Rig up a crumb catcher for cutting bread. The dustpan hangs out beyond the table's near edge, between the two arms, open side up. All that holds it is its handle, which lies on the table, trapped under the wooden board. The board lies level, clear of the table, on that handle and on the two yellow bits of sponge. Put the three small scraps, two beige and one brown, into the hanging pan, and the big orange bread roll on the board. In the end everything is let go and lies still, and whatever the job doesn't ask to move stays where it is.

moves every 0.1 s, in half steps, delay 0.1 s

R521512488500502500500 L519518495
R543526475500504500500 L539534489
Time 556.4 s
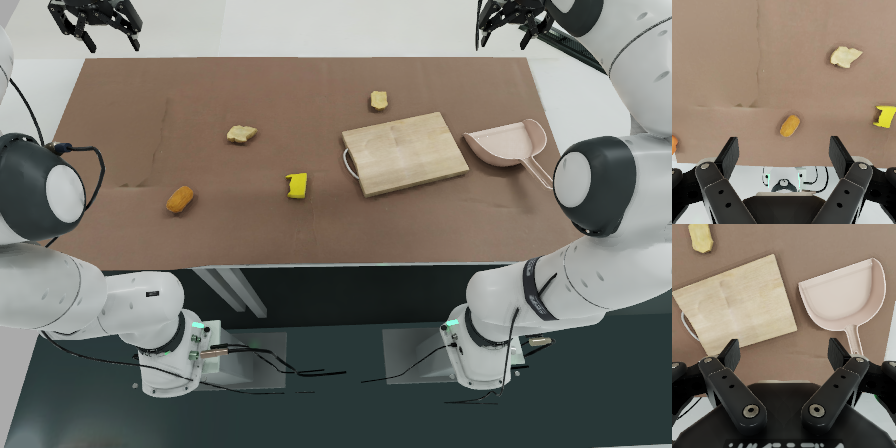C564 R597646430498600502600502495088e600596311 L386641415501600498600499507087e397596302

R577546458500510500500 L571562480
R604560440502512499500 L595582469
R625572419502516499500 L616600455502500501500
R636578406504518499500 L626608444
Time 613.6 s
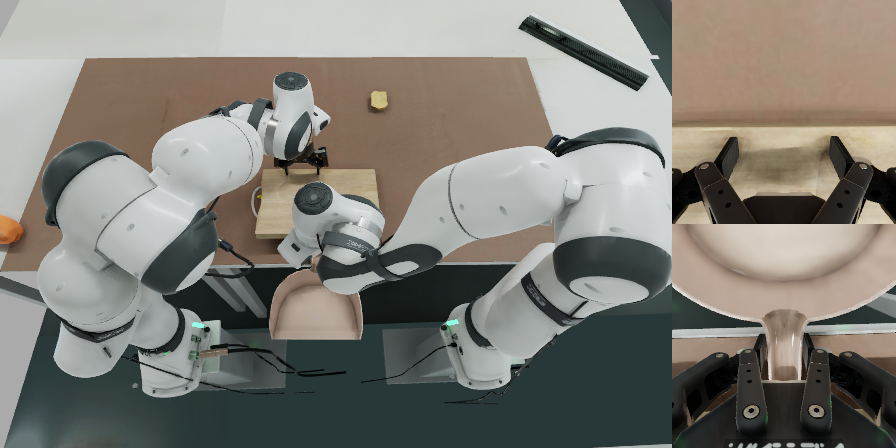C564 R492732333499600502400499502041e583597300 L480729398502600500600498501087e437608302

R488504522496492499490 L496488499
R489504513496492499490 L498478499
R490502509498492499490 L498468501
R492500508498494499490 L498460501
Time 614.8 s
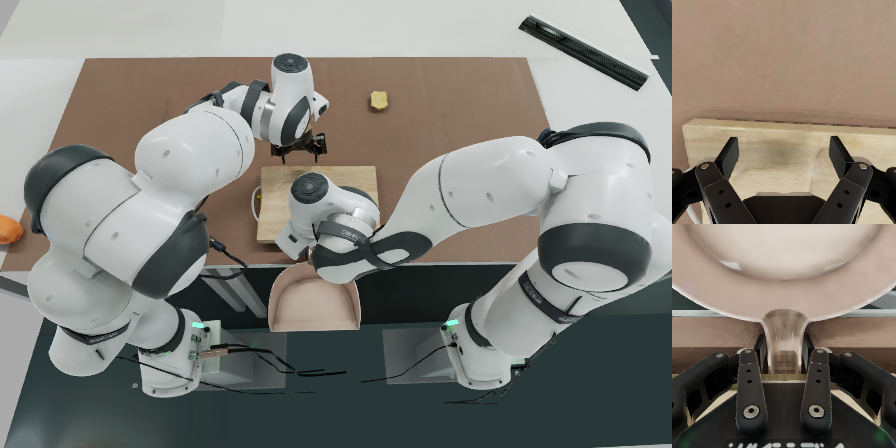C564 R490733338499600501400499499041e580598303 L478718402500600503600500509087e435606300

R506500492 L391462564495420497500e501504518
R506500492 L390480568495410497500
R506500492 L391492572496404501500
R504500493 L392500576497402505500
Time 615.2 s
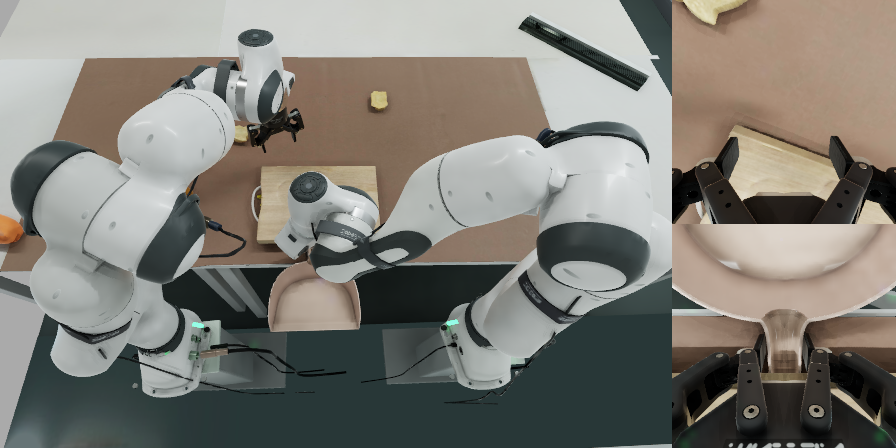C564 R490733338500600500400500499041e580598304 L462713412503600502589497546087e433606303

R505500495 L397504577498402507500
R505500495 L399512578498404507500
R505500495 L399516578498406507500
R505500495 L406524572496418507500
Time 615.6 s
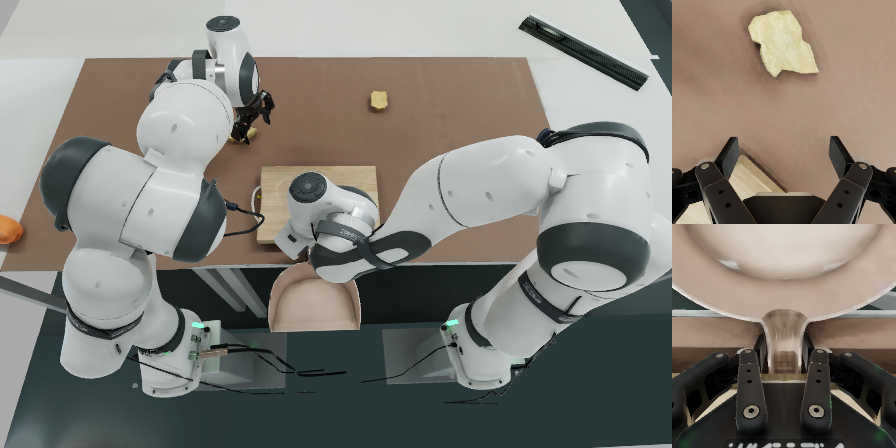C564 R490733338500600500400500498041e580598304 L446714423503600502556496583087e438610309

R505500495 L417530567495428505500
R505500495 L440530552495446505500
R503500495 L459530540497460505500
R503500497 L478518527497474503500
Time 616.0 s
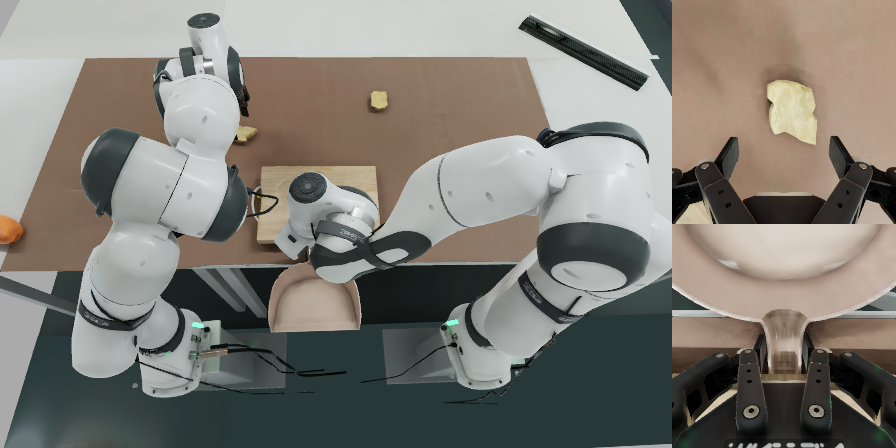C564 R490733338500600500400500498041e580598304 L433720432501600502526498597087e443616318

R503500497 L493510519499482502500
R503500497 L500498515498488501500
R503500497 L506490513498490501500
R503500497 L505486511498492501500
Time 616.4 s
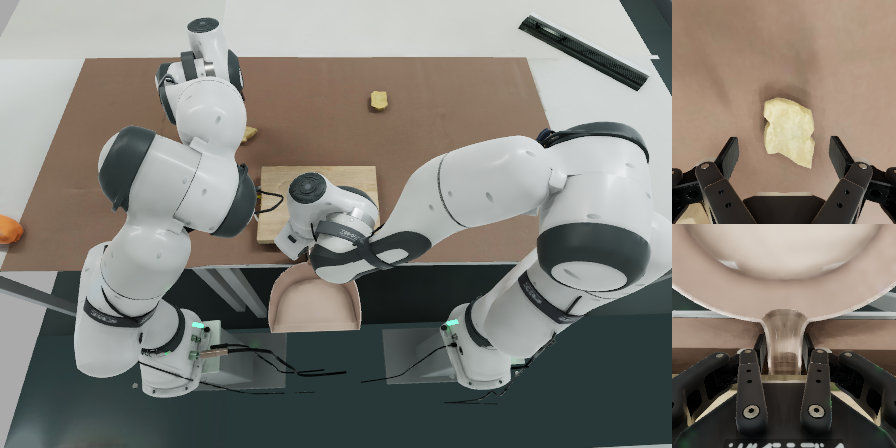C564 R490733337500600500400500498041e580598304 L430724434499600502519499598087e445619321

R504500499 L505484511498494501500
L505486509498494499500
L504486507498494499500
L504488507
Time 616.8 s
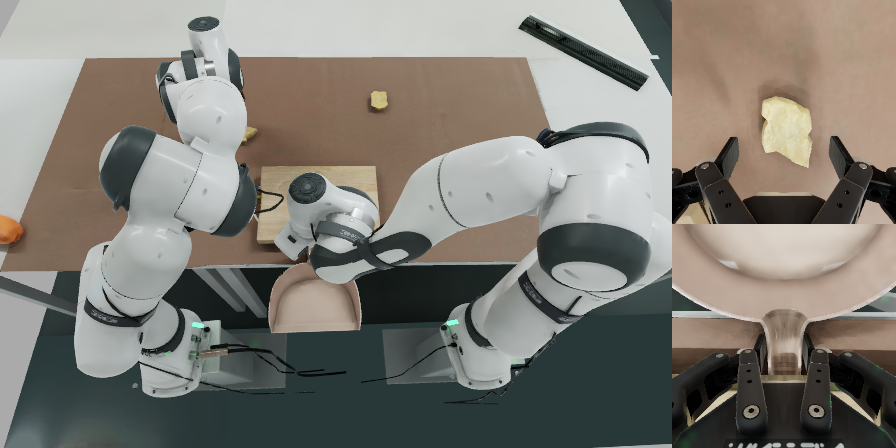C564 R490733337500600500400500498041e580598304 L431723435500600501518499598087e445620322

L502492506
L501496502
hold
hold
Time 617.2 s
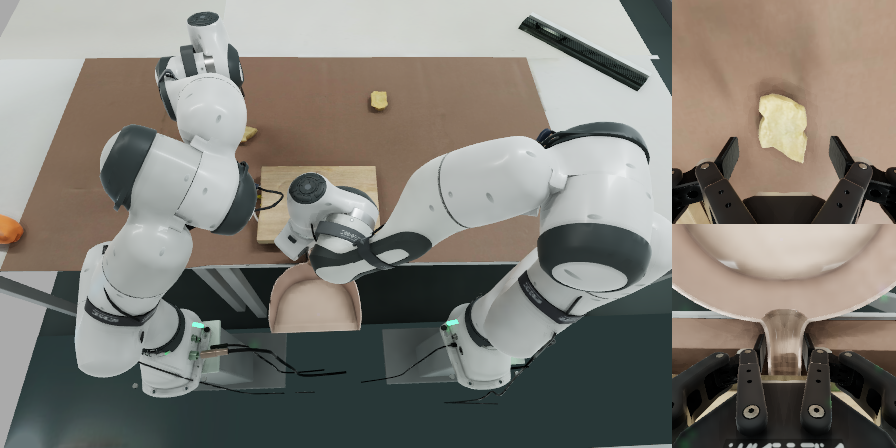C564 R491733337500600500400500498041e580598303 L431722436500600501516499599087e445620322

hold
hold
hold
R500500500499502502540 L493520496500504500500
R500500500499502502540 L485542492500508500500
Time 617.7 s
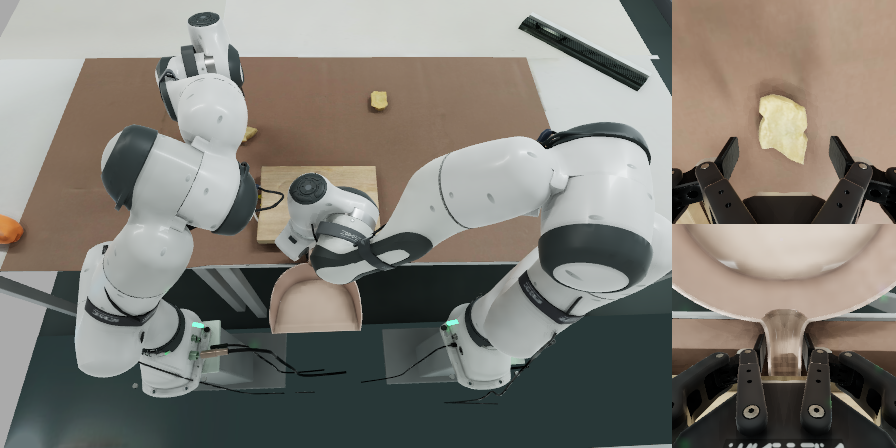C564 R491733337501600500400501498041e580597303 L431722436500600501516500599087e445620323

R500474500499502502540 L485556492500508500500
R497446503501502502540 L487564497502508499500
R494414516501510504527 L490552501504506501500
R497392528501518504514 L492538502504506501500
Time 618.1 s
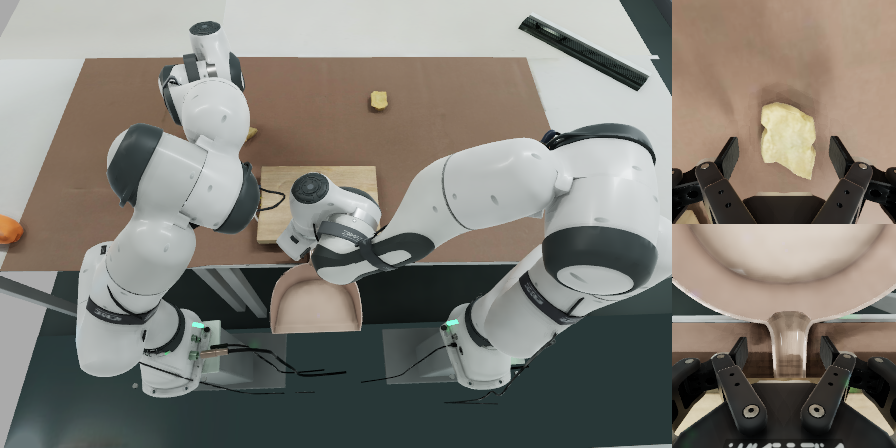C564 R492731336501600499400501500081e582597302 L430729434500600499517501599087e446622324

R509400568503536503500 L494520502504506501500
R521416604502550501500 L497510503504506499500
R532446636501568502500 L499504502504506499500
R535470654499578502500 L499502502505506496500
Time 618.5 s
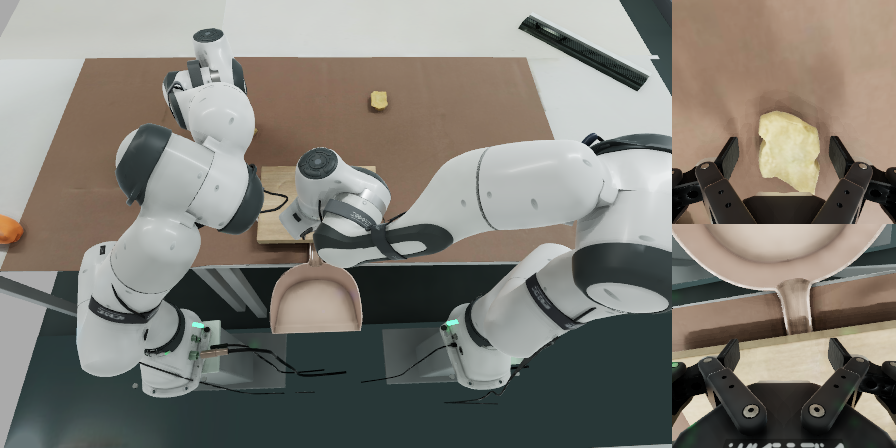C564 R496719345500600501402500519088e589595297 L429732434498600499517501599087e447624325

R534486657498586501500 L499502502505506496500
R531496653498590501500 L499502502505506496500
R523502647500592500500
R521506648499594498500
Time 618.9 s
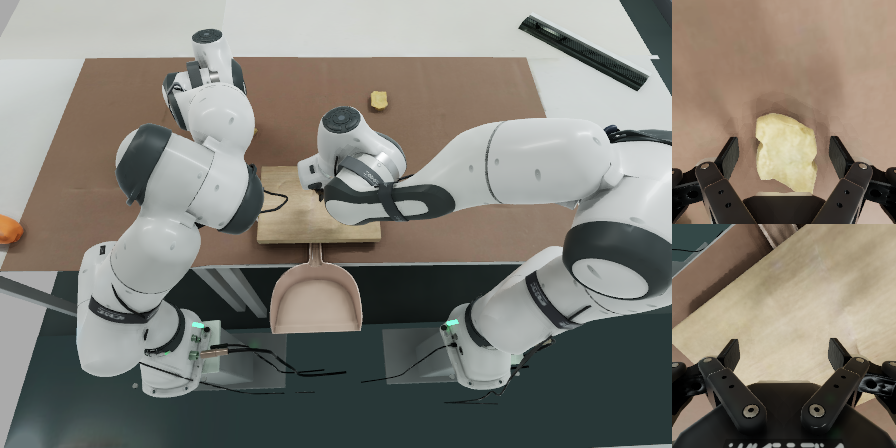C564 R505717366499600500420499560088e589595300 L429733435499600500519500598087e447624325

R521506650499594498500 L503500497
R522506654501594496500 L505498496
R527506655501594496500 L507496496
R527506655500596494500 L505496496
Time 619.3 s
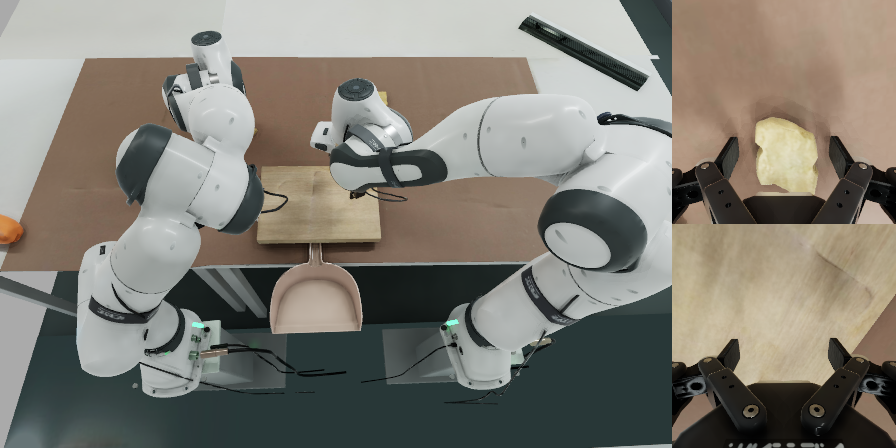C564 R511717383498600499460500592088e587597308 L428733435499600501520499598087e447624325

R529506654502596493500 L505496496
R529506656502596493500 L503496497
R532508657502596493500 L501498498
R534508659502596493500
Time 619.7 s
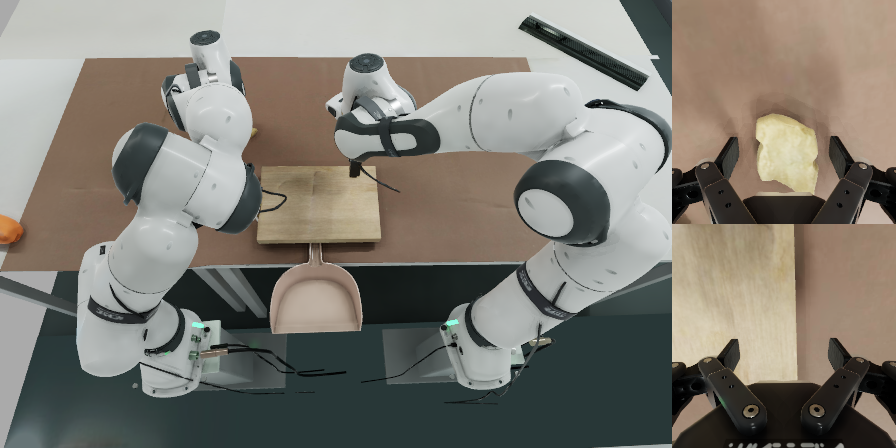C564 R517718401498600499511501599088e584600317 L429733435500600501519499598087e447623325

R537510662502596493500
R540510663500594494500
R540510665500594494500
R541512667501594496500
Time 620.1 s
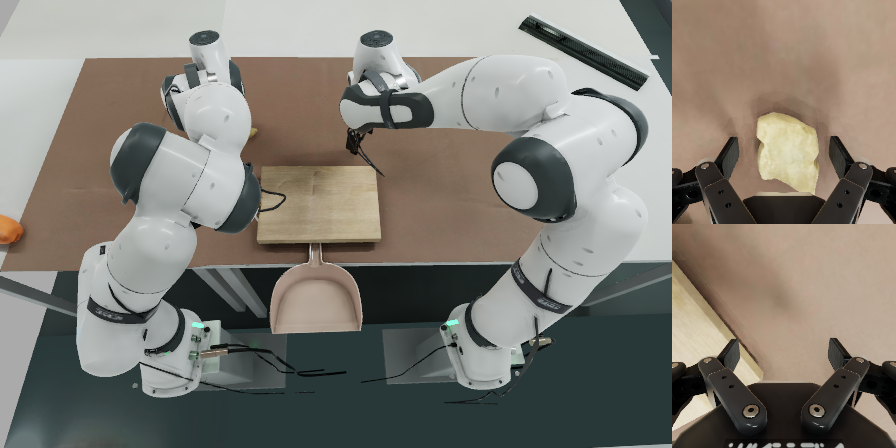C564 R524719420499600500558501581088e581604327 L429733435501600501519499598087e446622325

R540512672501594496500
R538514672499592498500
R539516676499588498500
R538516680500586500500
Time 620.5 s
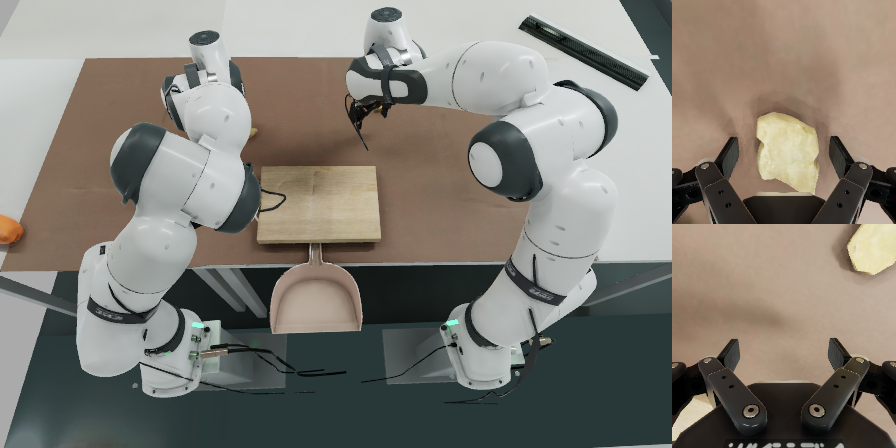C564 R532719440501600501590499545088e578611338 L429733435501600501519499598087e446623325

R535518671500574500500
R532520659500564500500
R525526632500546500500
R518528609501534502500
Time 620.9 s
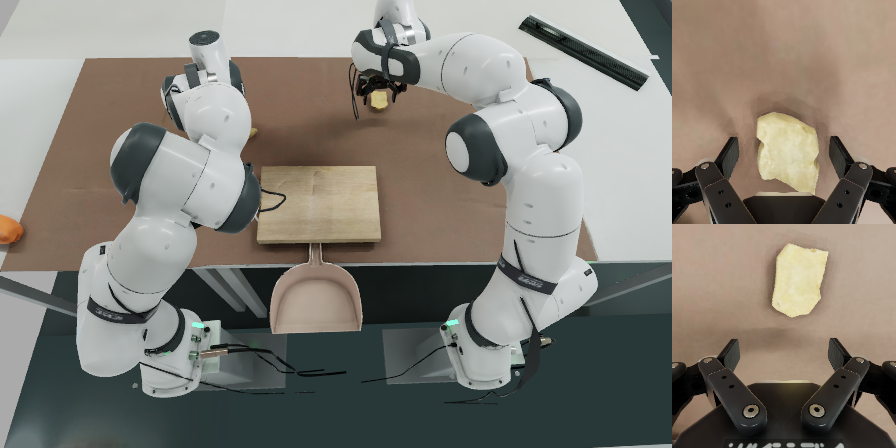C564 R538720460501600500600499508088e575623350 L429733435501600501519499598087e446623325

R510528580501522502500
R506524559501516502500
R504516543500510500500
R503510532500508500500
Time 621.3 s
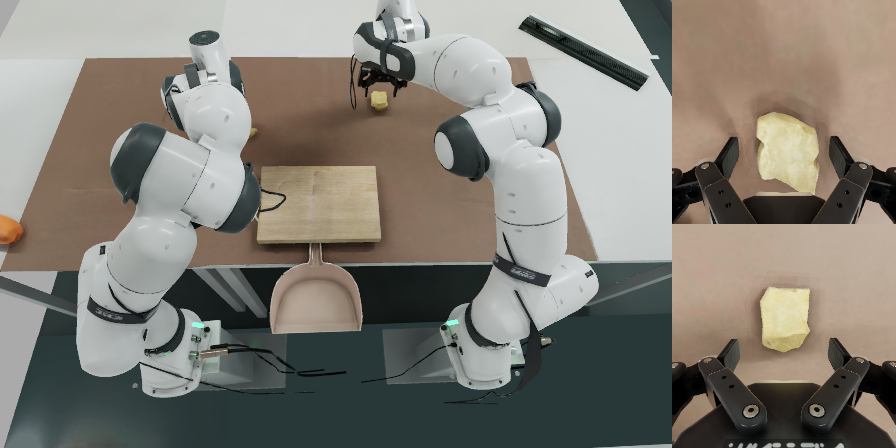C564 R540723469501600500600499497088e574631357 L429733435501600501519499598087e446623325

R506506527
R507506525
R507508525
R507508525
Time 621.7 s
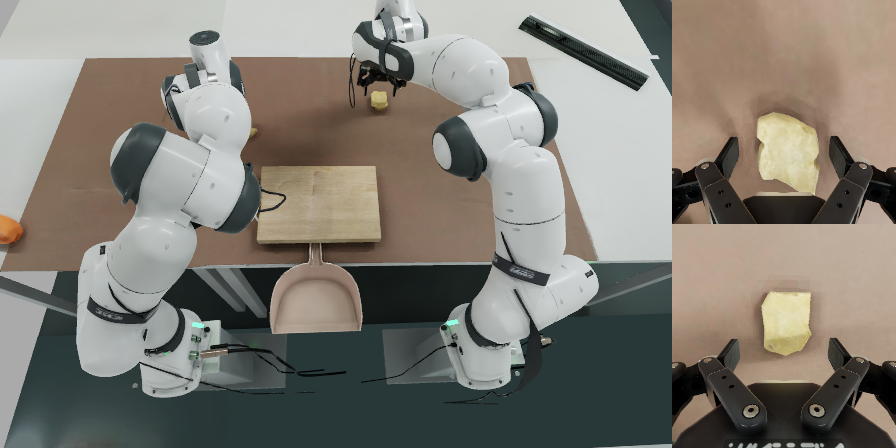C564 R540723470501600500600499496088e574633358 L429733435501600501520499598087e446623325

R505506526
R502500522
R499494517
R496490507
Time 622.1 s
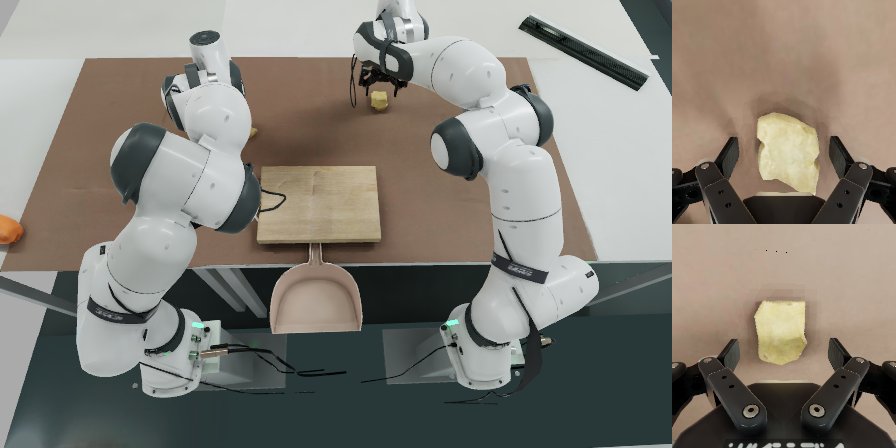C564 R541726472501600499600499494088e574635360 L429733435500600501520499598087e446623325

R494490502
R497492497
R499496496
R498500494
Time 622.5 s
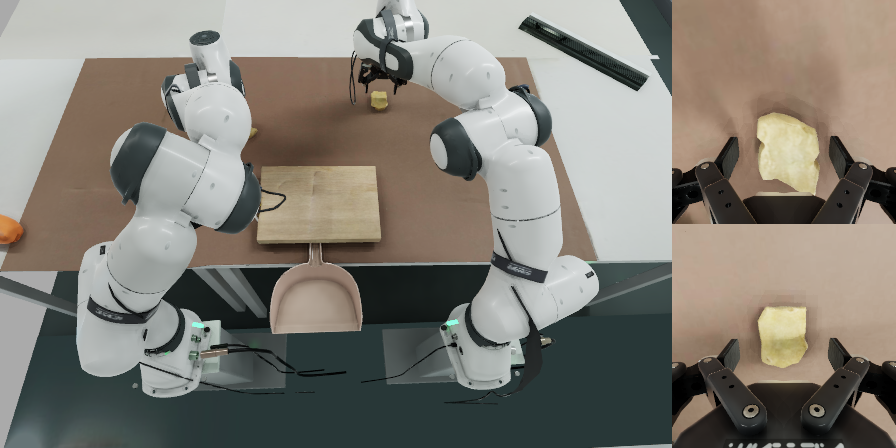C564 R541724474501600500600499494088e574636361 L429733435500600501520499598087e446623325

R498500494
R498500494
R501500496
R501500496
R503500495
R503500495
R503500495
R503500495
R501498498
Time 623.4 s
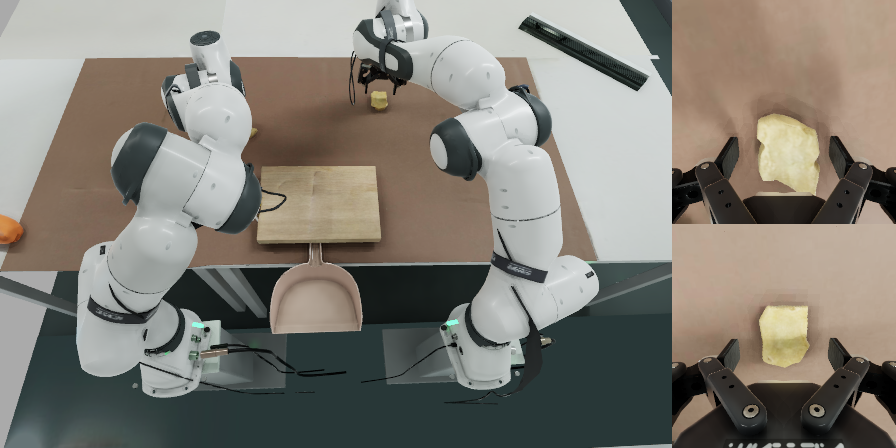C564 R540725473501600500600499494088e574636360 L429733435500600501520499598087e446623325

R501496498
R501496498
hold
hold
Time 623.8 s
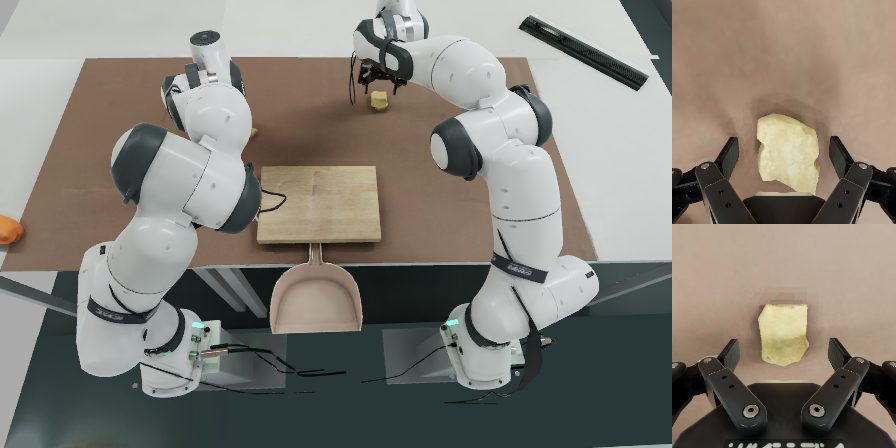C564 R540725473501600500600499494088e574636360 L429733435500600501520499598087e446623325

hold
hold
R499502504
R499502504
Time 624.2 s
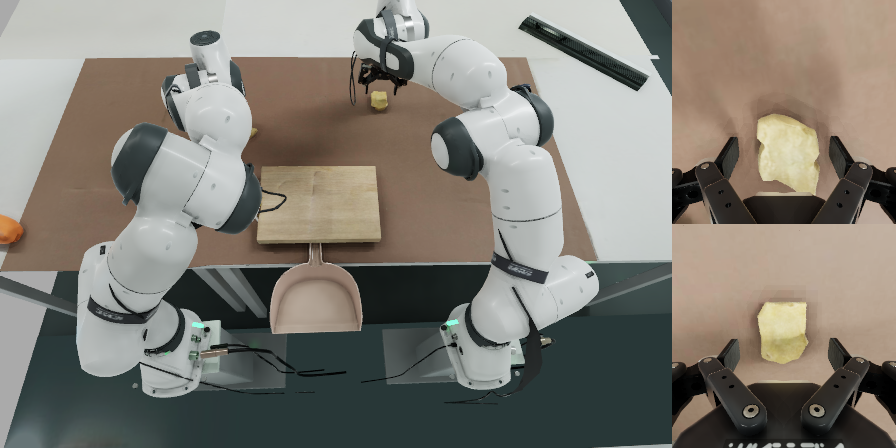C564 R540724472501600499600499494088e574635360 L429733435500600501520499598087e446623325

R499520504 L502498499498498501460
R500540506 L502498499498498501460
R500550508 L502498499498498501460
R499554511 L502498499498500501460
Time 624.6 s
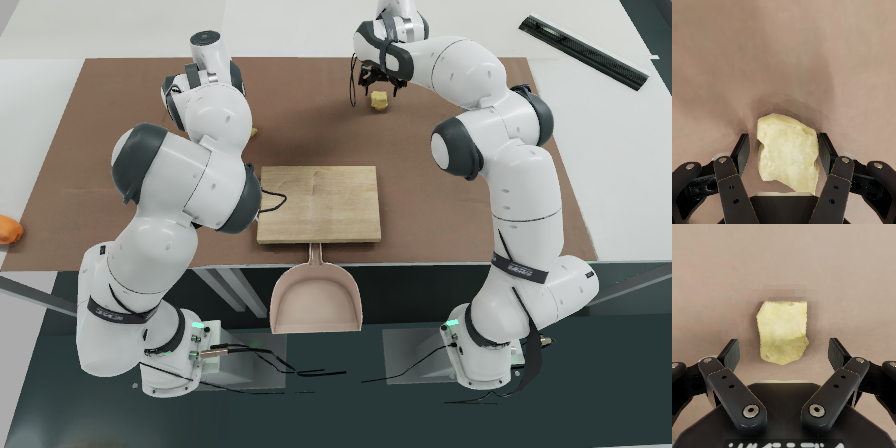C564 R541726472501600499600499494088e574636360 L429733435500600501519499598062e447623325

R497546513 L499500498498500501460
R497534513 L499500498498500501460
R497522513 L499500498500500500460
R497514513 L499500498500500500460
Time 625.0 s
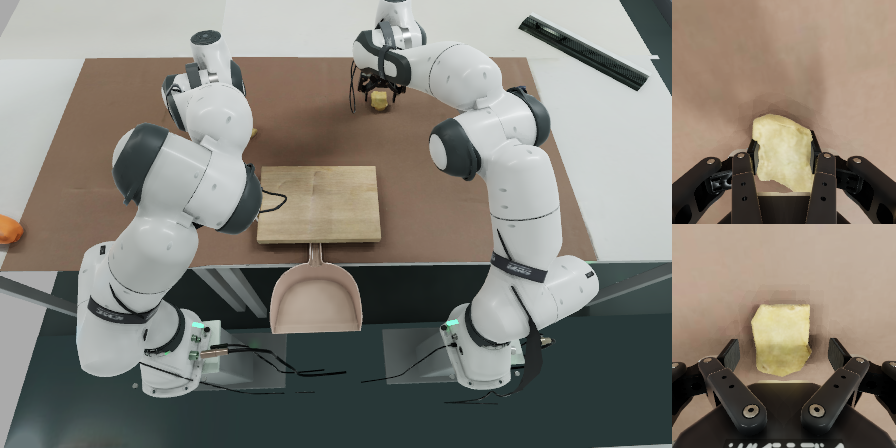C564 R541732472501600499600499494088e574637361 L429733435500600501519499598047e447623325

R497510513 L501472498
R497510513 L503446495
R497510513 L516416475499508498490
R499508511 L531400454500516494490
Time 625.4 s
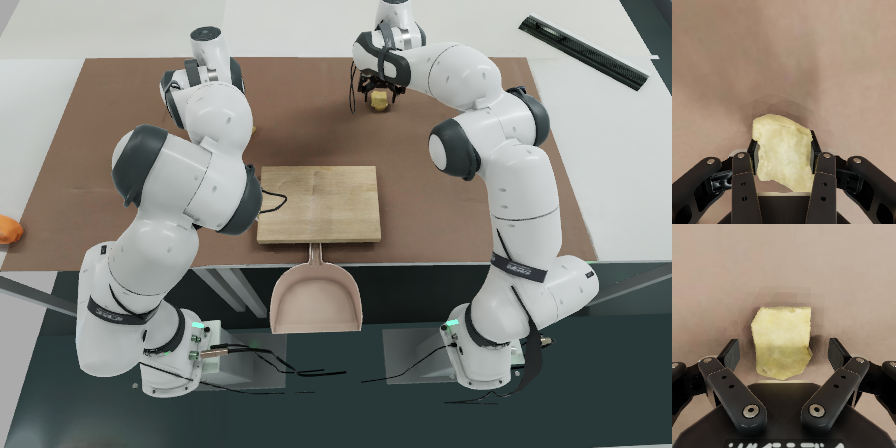C564 R541733472501600499600499494088e574637361 L428729435498600501519500598047e447622322

R498504509 L560410404499526490490
R498500509 L579428359498532484490
R498496507 L590464323493538481490
R499496504 L592496304490544480490e435428344
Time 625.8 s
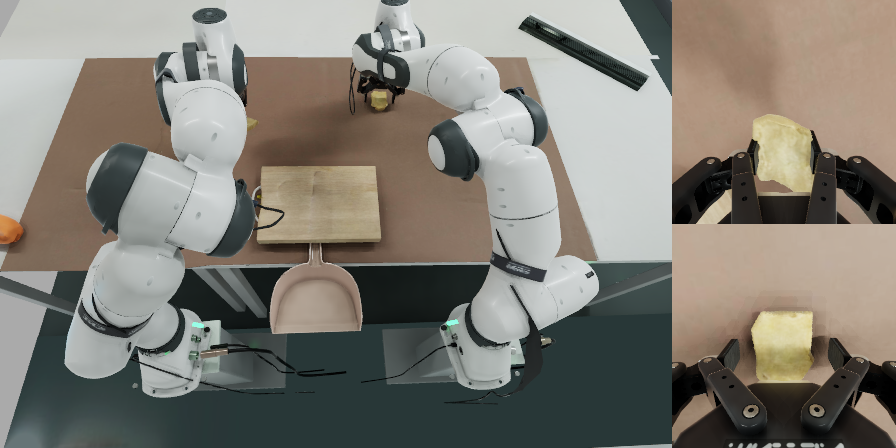C564 R540734473501600500600499494088e574638361 L435712425495600503531498595047e445615308

L585522300488552480490e446452351
L572536305489556484490
L565538309490556486490
R501500496 L560538313490556488490
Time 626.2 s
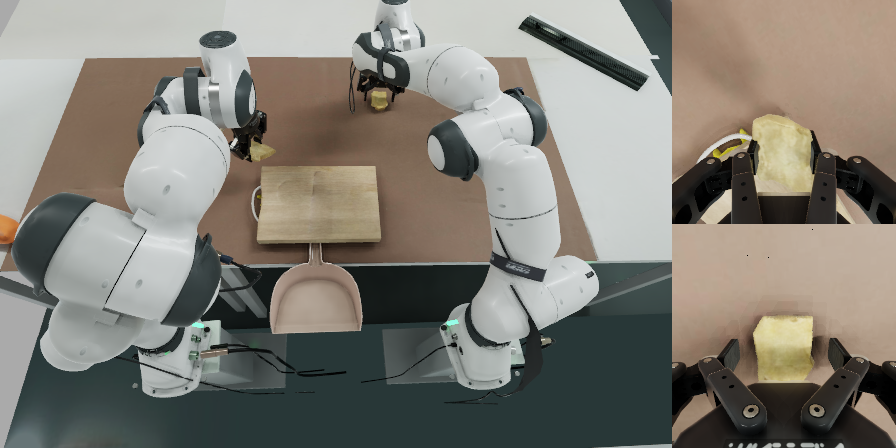C564 R540733474501600501600499494088e574639362 L451708398503600499553499585047e438608284

R501500496 L550534316492558492490
R501500496 L542532318495558495490
R501500496 L538530317495558495490
L534530318495558495490e445542357
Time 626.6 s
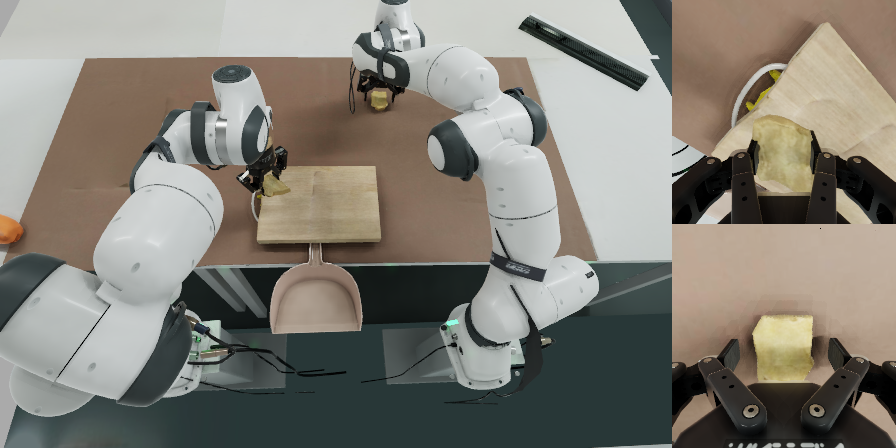C564 R540733474501600500600499494088e574639362 L463709371506600493575500566047e432609264

L530532317495558495490
L528532318495556495490
L526534318493554496490
L523536321493552496490
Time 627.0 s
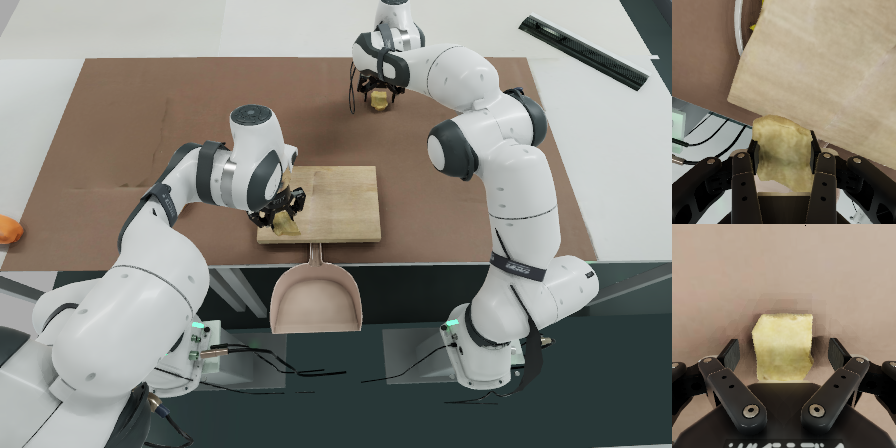C564 R540733473501600500600499494088e574639362 L472709343505599488591500541047e422614245

L519542324493548496490
L516546327491546496490
L511564339493540498490
L508582352494536500490
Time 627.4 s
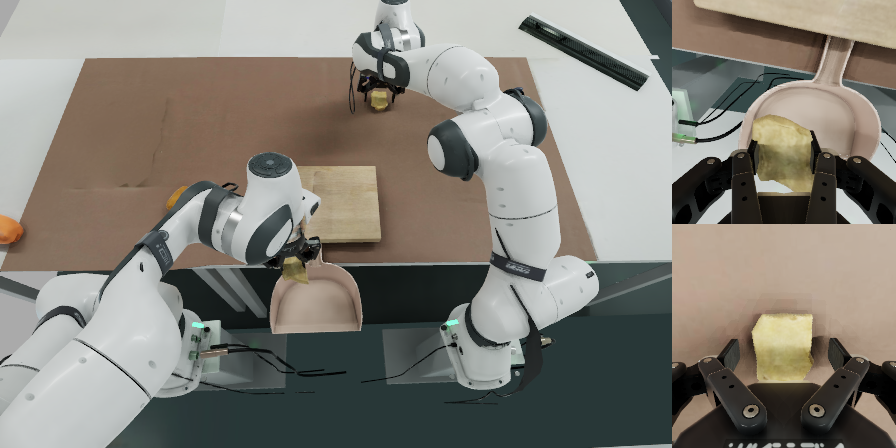C564 R540733473501600500600499494088e574639362 L480709315503599484599499517047e407620233

L496604397494526502490e460514484
L487618439496518501490e494500500
L481614483496508501490
L476608505
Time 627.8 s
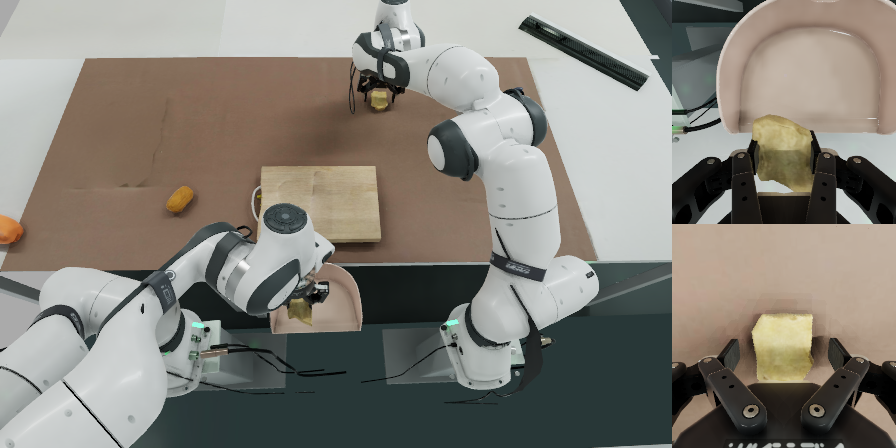C564 R540733473501600500600499494088e574639362 L483719297501599483600499503047e399623229

L477590508494502500490
L482578509492502500490
L483566507492500500490
L485558504492500500490
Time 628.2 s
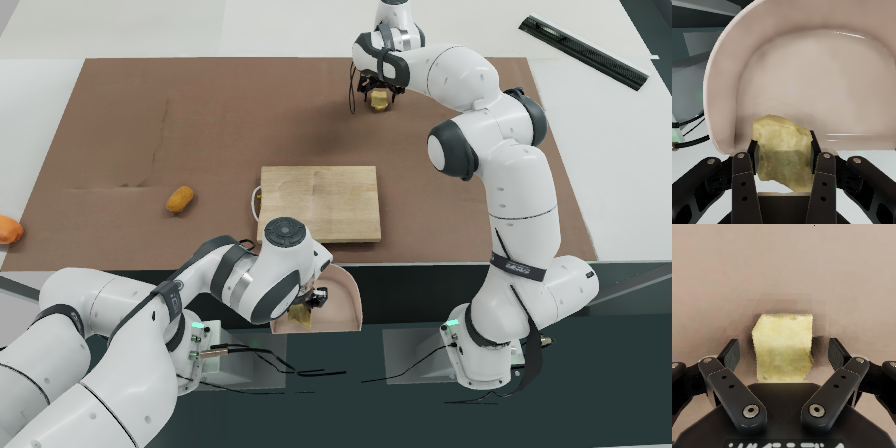C564 R540733473501600500600499494088e574639362 L482727298501599485600499502047e400624229

L484550502492500500490
L482544503492502500490
L482540503492502502490
L480540503492502502490
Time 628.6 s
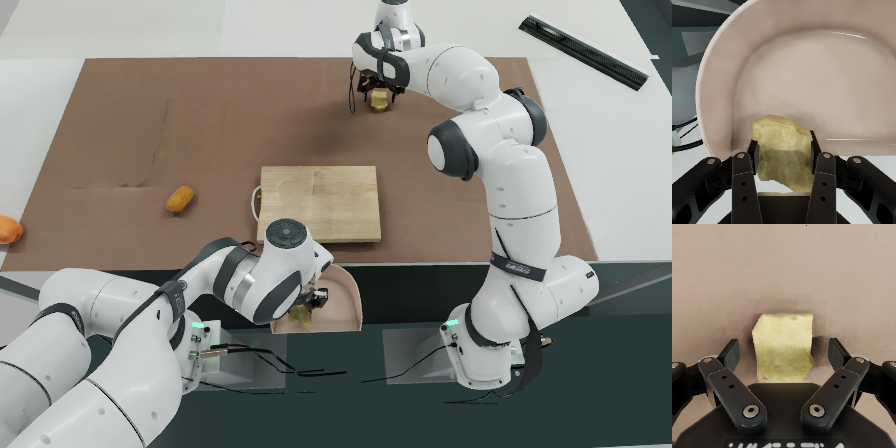C564 R540733473501600500600499494088e574639362 L482729298501599484600499502047e402623230

L480540503492500502490
L482540503492500502490
L484534502492500500490
L490522501494500500490
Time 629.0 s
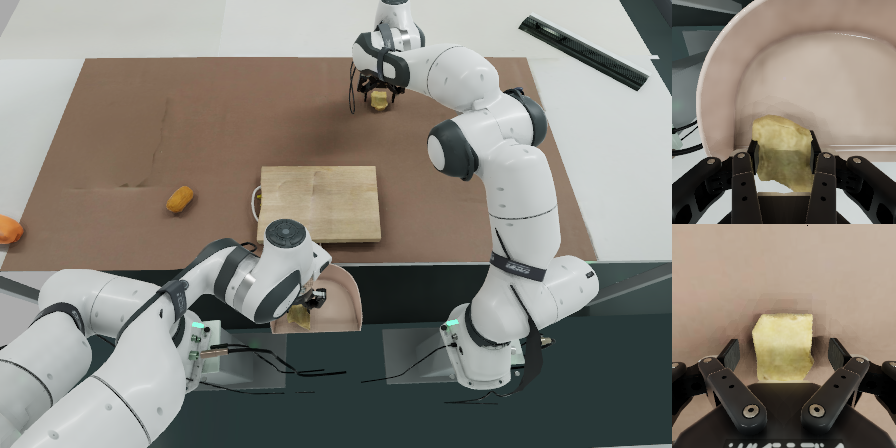C564 R540733473501600500600499494088e574639362 L481732298501599483600500502047e403622230

L496510499
hold
L501498498
L502496499
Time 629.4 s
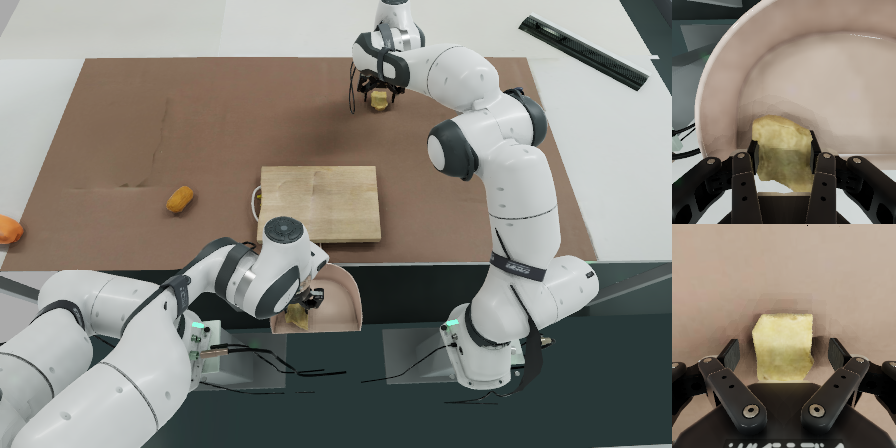C564 R540733473501600500600499494088e574639362 L480734298501598480600500502047e405620233

L502496499
L502496499
L502496499
L502496499
L502496499
L500496500
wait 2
L499496502
hold
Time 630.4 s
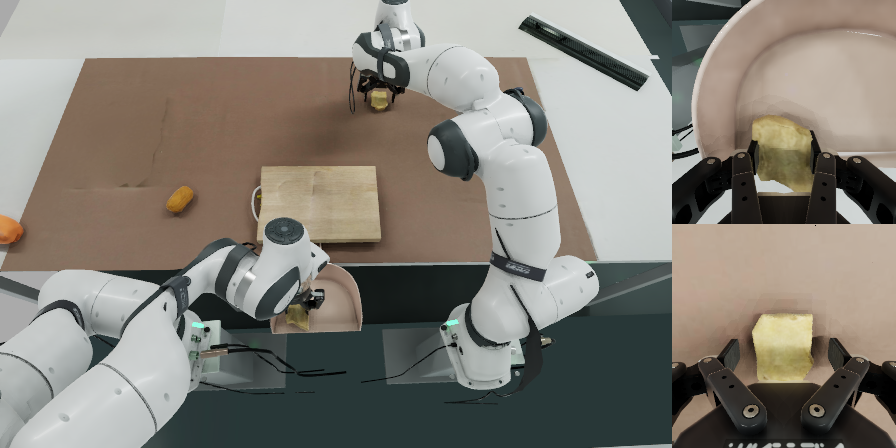C564 R540733473501600500600499494088e574639362 L480734298501598480600499501047e405620233

hold
hold
hold
L497500497
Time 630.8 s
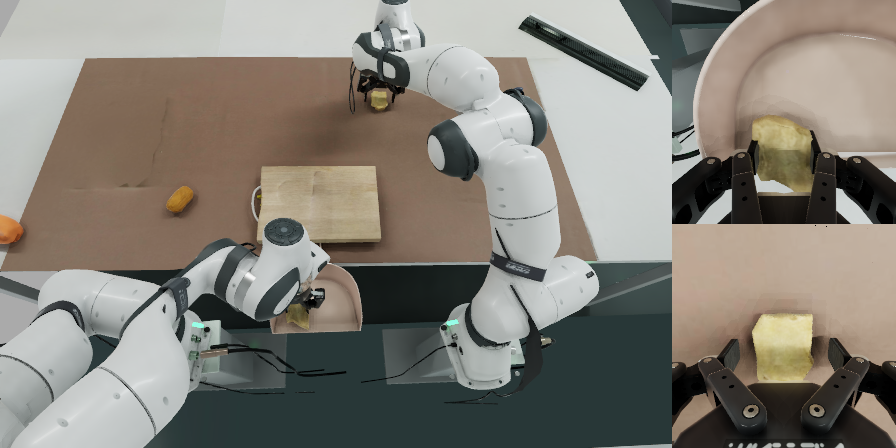C564 R540733473501600500600499494088e574639362 L480734298501598482600499501047e404621232

L497502497
R500498500500500500460 L497500497498498501522
R500498500500500500460 L498500499498500501522
R500498500500500500460 L498500499498500501522
R500500500500500500460 L498500501500500500515
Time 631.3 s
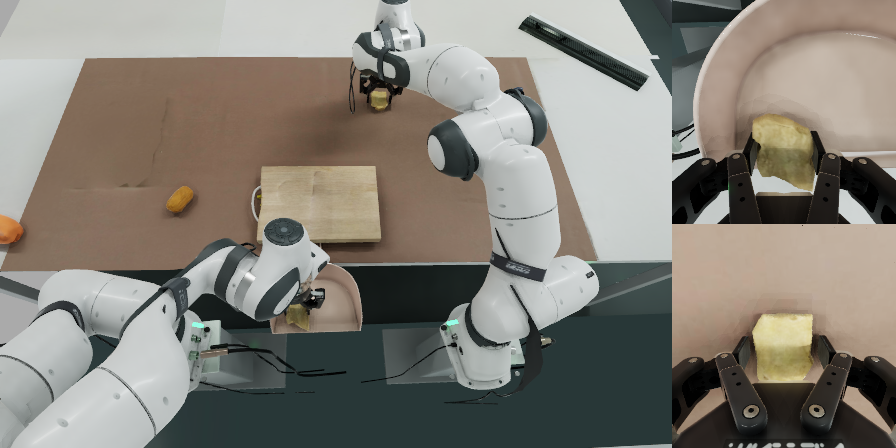C564 R540733473501600500600499494063e574639362 L480734298501598481600499501059e404621232

R500500500500500500460 L499476502
R500500500500500500460 L499452502
R499500498500500500460 L492432517501498502500
R499500498500500500460 L486422533505496503500
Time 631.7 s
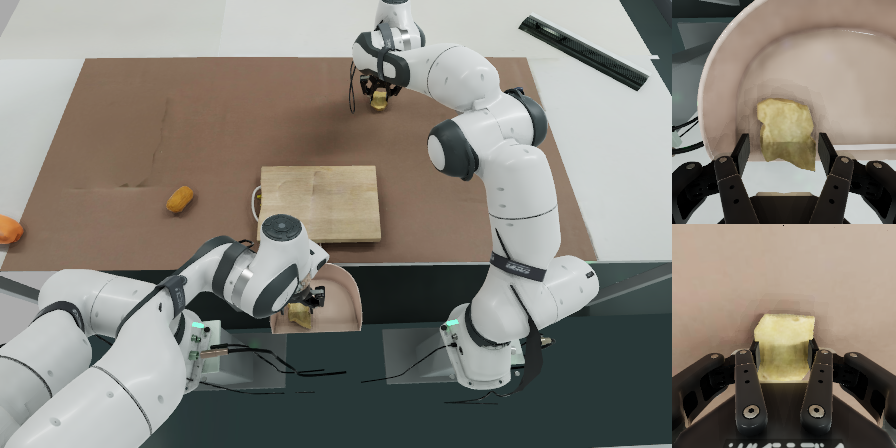C564 R540733473501600500600499494047e574639362 L480731298502598479600498502069e403621232

R499476498500500500460 L471430575505492505500
R499452496 L457442612507490504500
R495422476 L439460646505486505500
R491402459498498501490 L429472668504484505500
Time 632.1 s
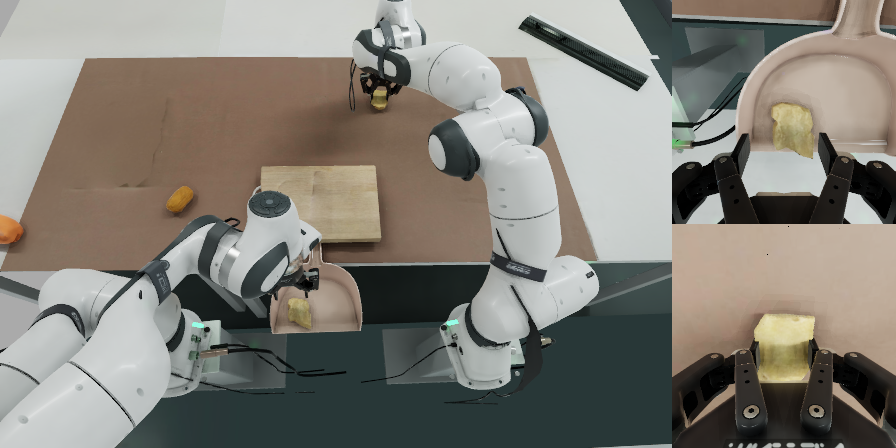C564 R540730473501600500600499494047e574637361 L476720307504598482600498507069e402621231

R481408410 L416484675502482506500
R475424366 L414494674499482504500
R472452325495500497490 L414500667499482504500
R472472304 L416502667499482502500
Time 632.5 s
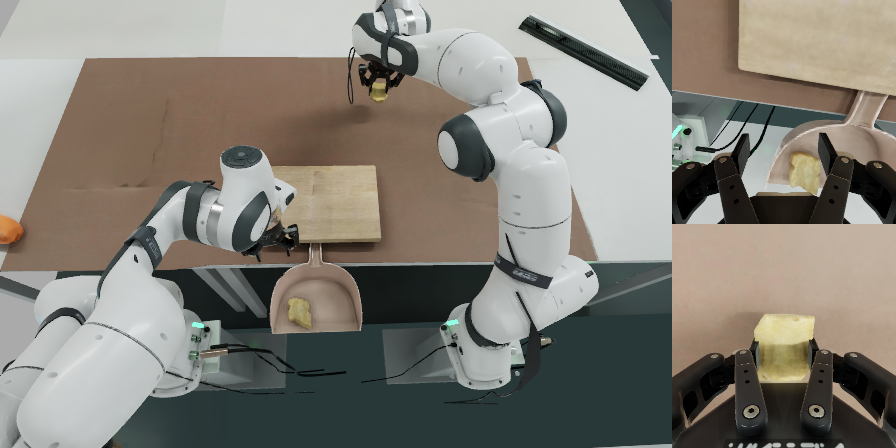C564 R536716463499600498600501497047e575626353 L464717331504599486598498520069e414619236

R475490301499502496490 L415502663497480503500
R480500302500502494490 L410500662496480501500
R483506307500502494490 L406500659496480499500
R486506315502504493490 L399500659498478499500
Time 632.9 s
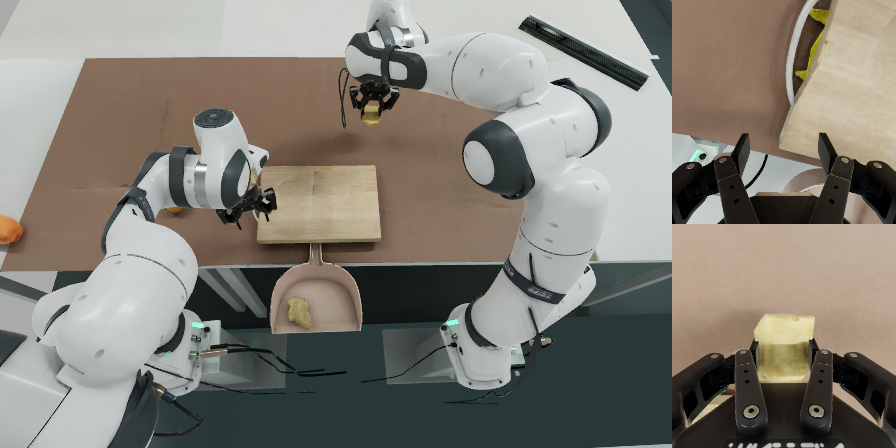C564 R529713435498600492600502498047e578610336 L449716354504599489594500534069e425613250

R487506321504504493490 L391502653498478499500
R488504323504502493490 L383502647498476499500
R486502325507502494490 L375504639499476498500
R485500328507502494490 L367504633499476498500e439446658
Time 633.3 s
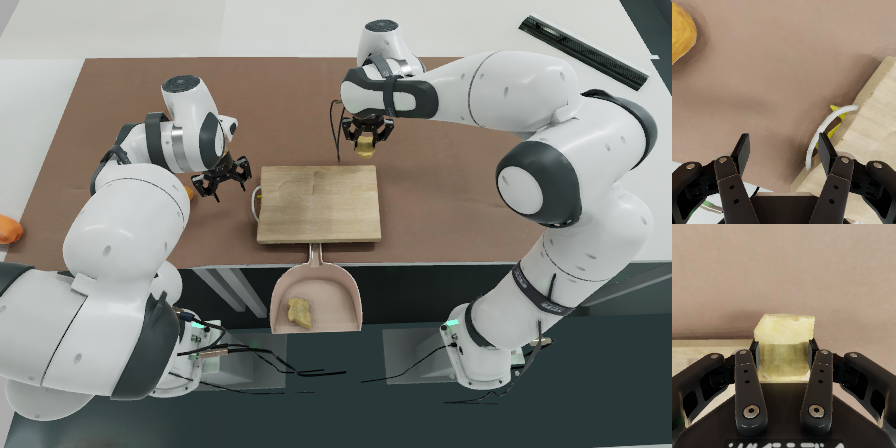C564 R523713407498599487600502499047e583601321 L432715374504599491588501548069e429606268

R484500330507502496490 L357504621499474498500e426452645
R482500331505502496490 L353504612499472498500
R478500332 L345506598501470498500
R473500331504504501490 L337506587501470498500
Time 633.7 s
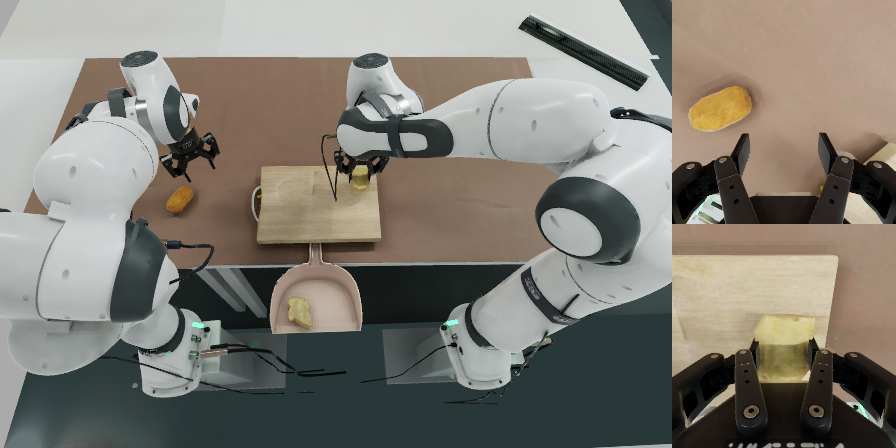C564 R519713380501599485600499501047e589596308 L410713388504600493579501561069e424601284

R469500330502504501490 L328508569502470499500
R470498332 L323508558502470499500
R468498334503504503490 L320508540502470499500
R468498334503506503490 L319510528504470501500
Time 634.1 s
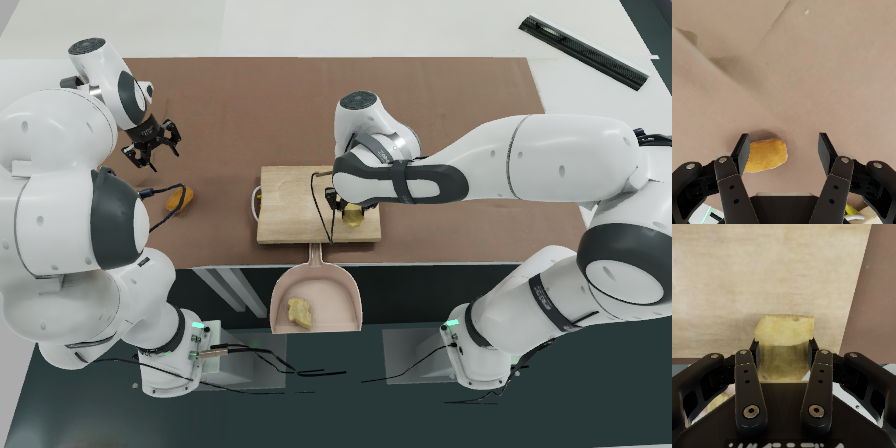C564 R514714353503598483600498503047e595595296 L385712395505600495568501574069e416598295

R468500334503506503490 L318510511504470501500
R468502334503506503490 L317512499502470501500
R467510337504506505490 L317512485502470501500
R466516341504506505490 L317512477503472503500
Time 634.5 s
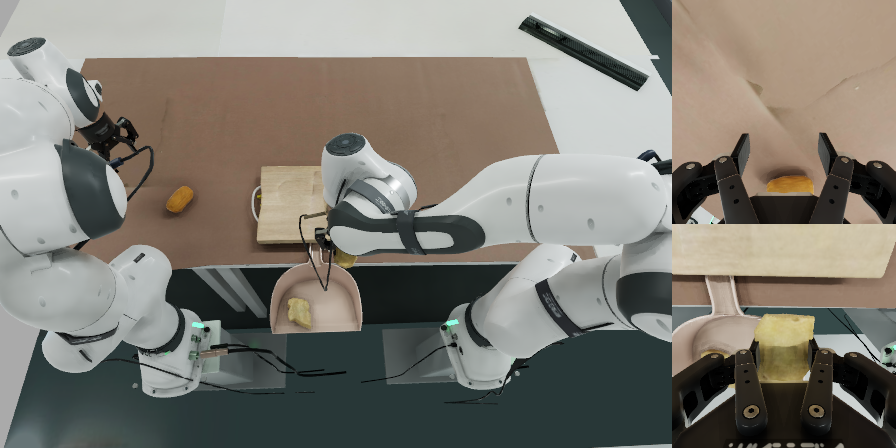C564 R509714326503598480600497504047e600595288 L359711394505600497554500584069e409597300

R471536359504506505490 L316514466503472503500
R473550373503506503490 L318516458501474504500
R481568418505506503490 L319518449501476502500
R485580454503506503490 L322520442501478502500
